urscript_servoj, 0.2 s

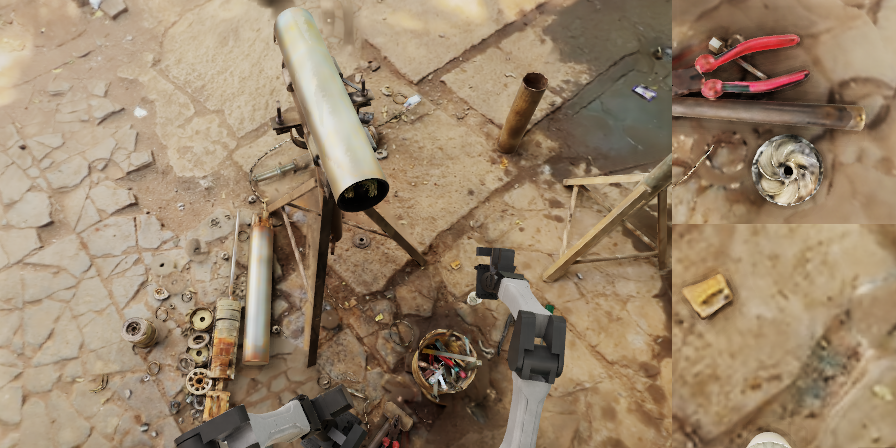R joints -5 148 102 -23 -2 -4, 505 -348 70, 37 0 -93, 0 -100 0, 9. L joints -59 92 30 -13 26 59, 87 85 140, -26 -43 -87, -85 52 0, 74. Camera 39 75 1387, 46 3 -89, 7 -100 1
servoj([-0.0832, 2.5812, 1.7835, -0.3972, -0.0280, -0.0782]) # right
rq_move(222) # right
servoj([-1.0339, 1.6055, 0.5219, -0.2243, 0.4560, 1.0291]) # left
rq_move(0) # left

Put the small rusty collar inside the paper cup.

servoj([-0.0786, 2.6397, 1.8324, -0.3925, -0.0264, -0.0751]) # right
rq_move(243) # right
rq_move(1) # left
